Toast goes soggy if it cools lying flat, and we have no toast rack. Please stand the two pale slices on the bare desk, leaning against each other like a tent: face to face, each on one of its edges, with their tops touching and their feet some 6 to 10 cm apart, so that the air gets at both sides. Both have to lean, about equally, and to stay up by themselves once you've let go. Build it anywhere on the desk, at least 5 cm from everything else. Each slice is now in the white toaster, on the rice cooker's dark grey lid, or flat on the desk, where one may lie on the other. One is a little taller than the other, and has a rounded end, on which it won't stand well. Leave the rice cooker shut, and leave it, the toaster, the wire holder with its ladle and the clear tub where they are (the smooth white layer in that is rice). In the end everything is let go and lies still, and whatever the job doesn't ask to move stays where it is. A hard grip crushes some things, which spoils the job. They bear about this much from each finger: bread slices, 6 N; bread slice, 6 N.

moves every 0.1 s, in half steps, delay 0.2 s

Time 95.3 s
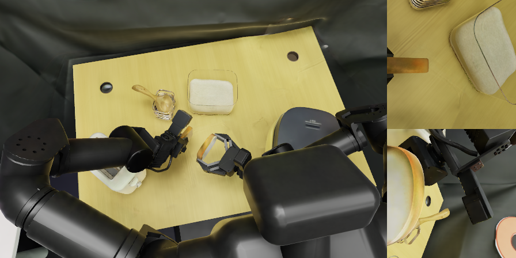C572 R508706302420524555556499583094e627662299 L490729313528587541582500443014e424617265

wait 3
Re515516479
Re529530459
Re535538446
Re533540439
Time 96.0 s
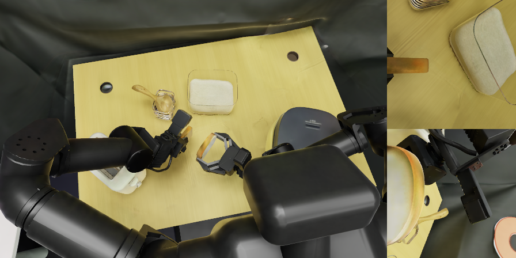C572 R508706302420524555556498583094e629664296 L490729314528587541583500444014e424617265

Re533540433
R505504504e534542425
R507506504e531542418
R509506505e527542412
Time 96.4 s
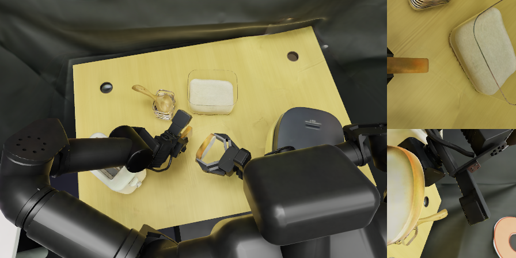C572 R507705301419523555556499583094e634671286 L490729314528587541583500444014e424617265

R509508505e524540409
R508508507e518538407
R510510507e512536405
R509508505e507534402
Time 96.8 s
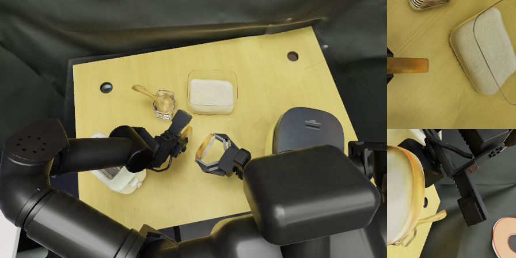C572 R507705301419523555556499583094e637677274 L490729314528587541583500444014e424617265

R511510505e503532401
R511510505e497530399
R510510507e491526399
R511510505e487524400
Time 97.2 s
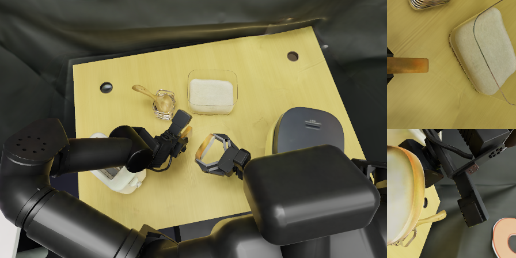C572 R507705301419522554556499583094e637683259 L490729314528587541583500444014e424617265

R513510506e483520399
R511510505e477518399
R511510505e493506456
R511510505e491504455
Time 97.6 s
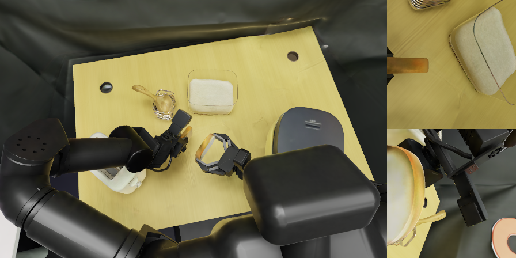C572 R507705301419522555556499583094e635685248 L490729314528587541583500444014e424617265

R505506504e498500487
R504506501e490506464
Re500500500
R504502501e494504479
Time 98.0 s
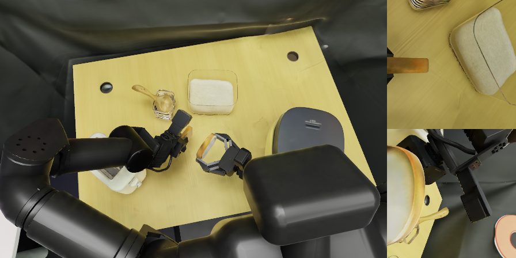C572 R508706302420524555556499583094e634686244 L490729314528587541583500444014e424617265

Re503498509
Re495502484
Re502498513
Re494502486
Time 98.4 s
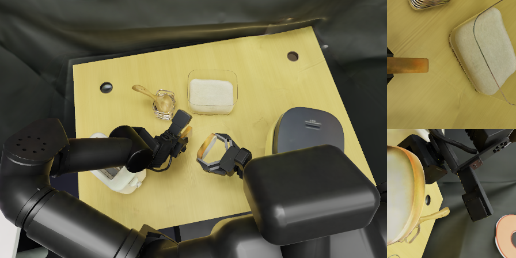C572 R508706302420524555556498583094e634686242 L490729314528587541583500444014e424617265

Re504498514
Re494502486
Re504498514
Re493502488
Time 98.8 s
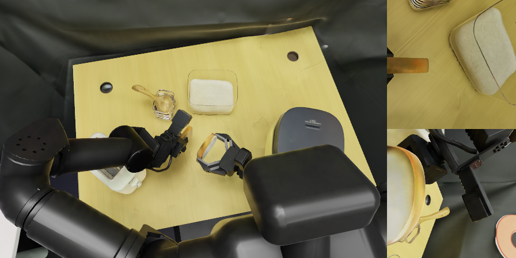C572 R508706302420524555556498583094e634686242 L490729314528587541583500444014e424617265

Re504498514
Re493502488
Re504498514
Re493502488
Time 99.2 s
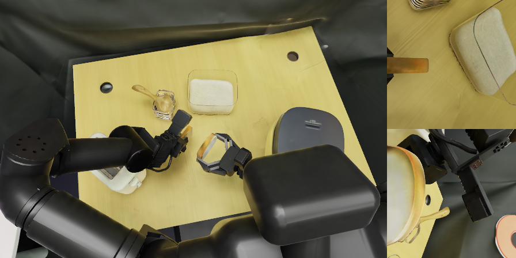C572 R508706302420524555556498583094e634686242 L490729314528587541583500444014e424617265

Re504498514
Re494502486
Re504498514
Re493502488
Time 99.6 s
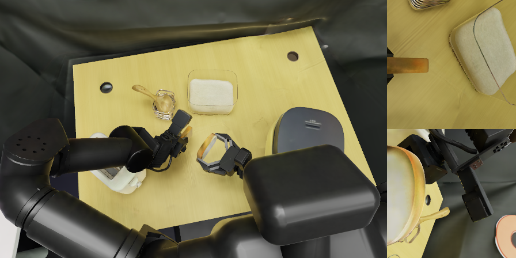C572 R508706302420524555556498583094e634686242 L490729314528587541583500444014e424617265

Re504498514
Re494502486
Re504498514
Re493502488
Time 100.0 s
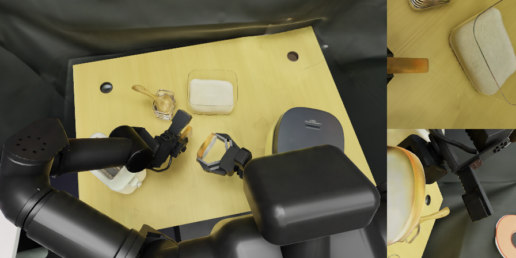C572 R508706302420524555556498583094e634686242 L490729314528587541583500444014e424617265

Re504498514
Re493502488
Re504498514
Re493502488
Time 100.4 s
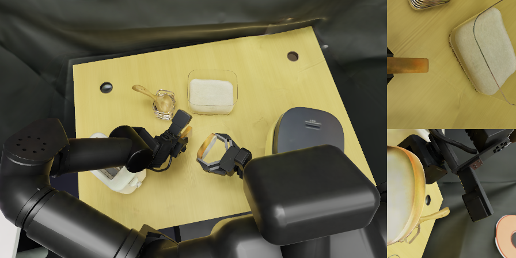C572 R508706302420524555556498583094e634686242 L490729314528587541583500444014e424617265

Re504498514
Re493502488
Re504498514
Re494502486
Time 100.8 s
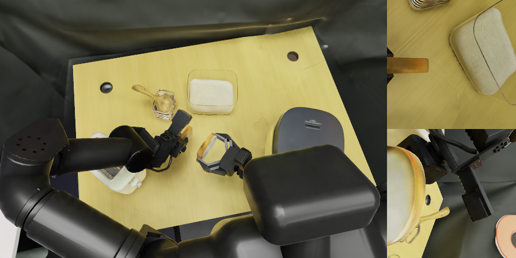C572 R508706302420524555556498583094e634686242 L490729314528587541583500444014e424617265

Re504498514
Re493502488
Re504498514
Re494502486
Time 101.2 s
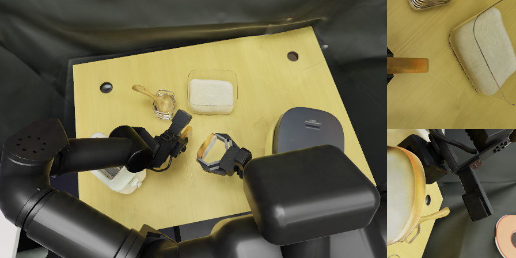C572 R508706302420524555556498583094e634686242 L490729314528587541583500444014e424617265

Re504498514
Re495502488
Re504498514
Re494502486
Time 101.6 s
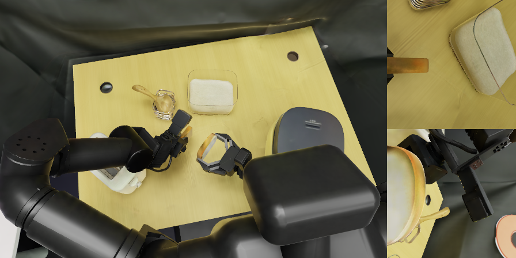C572 R508706302420524555556499583094e634686242 L490729314528587541583500444014e424617265

hold
hold
hold
hold
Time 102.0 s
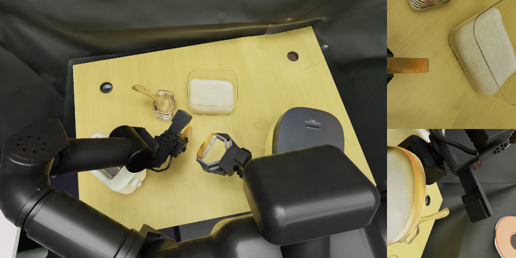C572 R508706302420524555557499582094e633687241 L490729314528587541583500444014e424617265

hold
hold
R501538482502512501500
R501574463501524502500
R502614444496520501500
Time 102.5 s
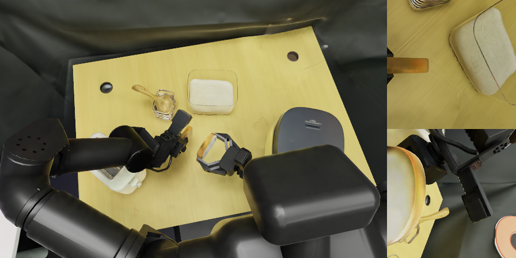C572 R509706303422521559560497580094e632687239 L490729314528587541583500444014e424617265

R504618451496514501500
R508618473499508498500
R505614485
R498598501
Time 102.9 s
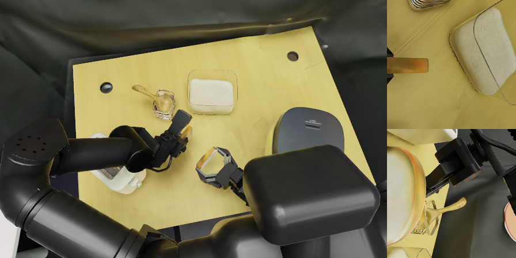C572 R510728294429521567569499573094e626689232 L490729314528587541583500444014e424617265

R489584509
R489554509
R494538505
R496526501
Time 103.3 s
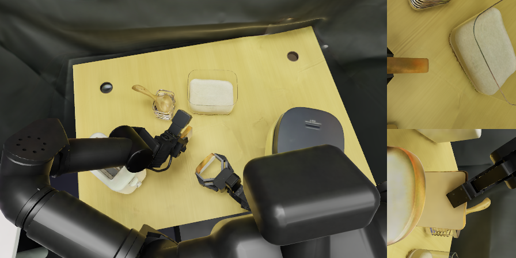C572 R509745295430522567569498572094e619692233 L490729314528587541583500444014e424617265

R498524499
R498512499
R498508499e501502511
R498504501500498500506e502502513
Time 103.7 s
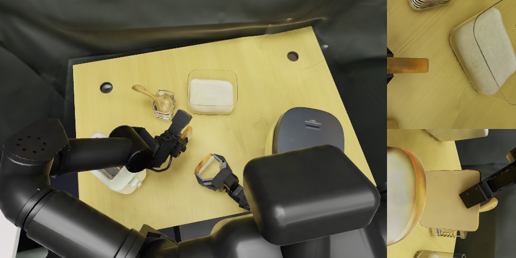C572 R508748295430522568569499572094e616693235 L490729314528587541583500444014e424617265

R497504503500498500506
R497504503500500500511
R495502503500500500508
R498502499500500500505
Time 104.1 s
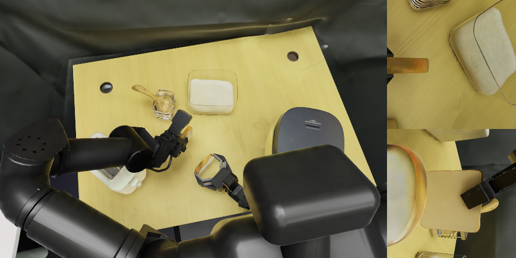C572 R508749296429522567569499573101e615693236 L490729314528587541583500444014e424617265

R502500499
R523496480e529492501
R541488460e549486490
R558482440
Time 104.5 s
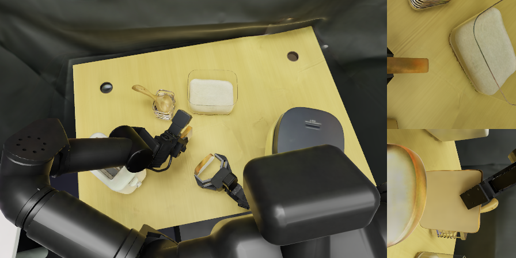C572 R509748295430521568569499572106e618692235 L490729314528587541583500444014e424617265

R565474432
R543486455
R515498479
hold
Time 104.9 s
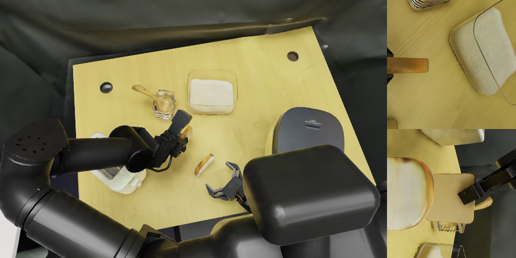C572 R520744285429522567569499573106e627688232 L490729314528587541583500444014e424617265

hold
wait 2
L516528476500518500500
L531556453500534500500
L522568456496524499500
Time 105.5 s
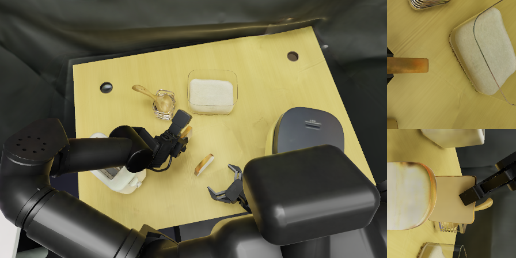C572 R520744285429521567569499573106e629688232 L492730313530586541580501440014e424618266

L507562477496508499500
L500544492
L502532492
L504514499
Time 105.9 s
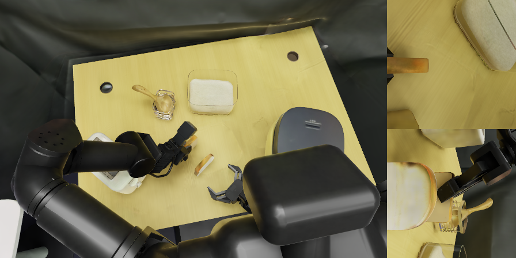C572 R520744285429522567569499573106e629688232 L494742308534587537573500432014e427624269

L502504501
L502498501500500500511
L502498501500500500511
L502498501500500500520
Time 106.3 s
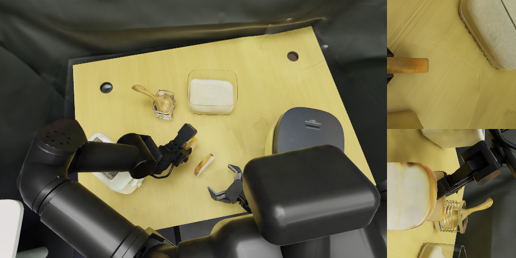C572 R520744285429522567569499573106e629688232 L494744307534587536573500431016e427626270

L502498501500500500515
L502496501500500500509
L500496500
L497466497
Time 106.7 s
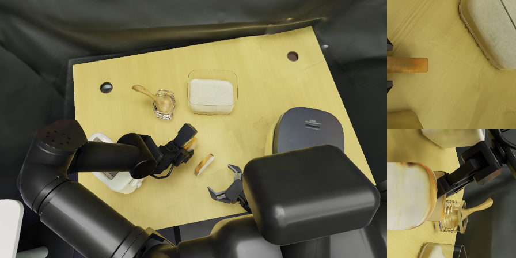C572 R520744285429522567569499573106e629688232 L494743307534587536573500432036e427625269

L492436491
L494424494502500499513
L495428494505500497513
L514458483506498495530e478492464
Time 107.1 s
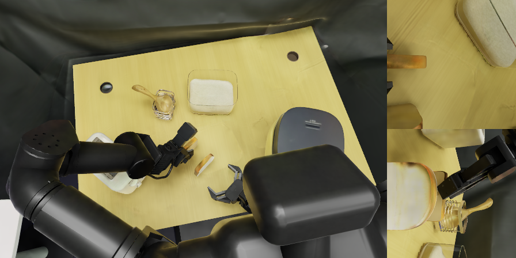C572 R520744285429522567569499573106e629688232 L494734306535586536573500431039e424621266

L530484476506498494523e487518479
L544500465505500491536
L547504464505500491525
L528504475502500494516
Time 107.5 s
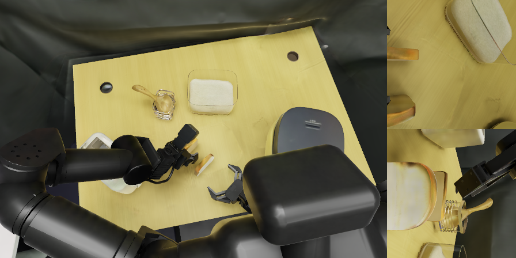C572 R520744285429522567569499573106e629688232 L500728302538583541573501432080e421620261

L510504486
hold
hold
L514524510511502512513
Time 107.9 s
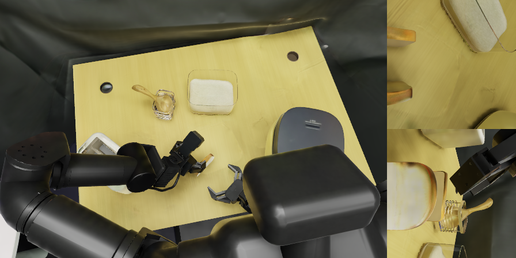C572 R520744285429522567569499573106e629688232 L502729300540582542573500431090e423623263

L525546522522502523513
L531554509516504517513
L522550496506504508506
L505540497
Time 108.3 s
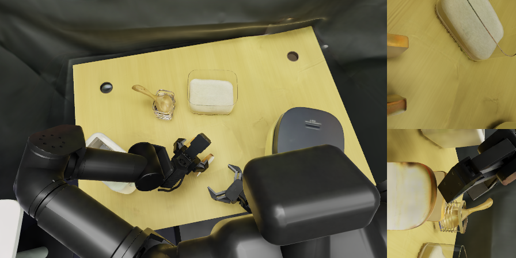C572 R520744285429522567569499573106e629688232 L505735303531580551572515432104e427627269

L501532498
L494518506
L491508510
L493510508494500494500
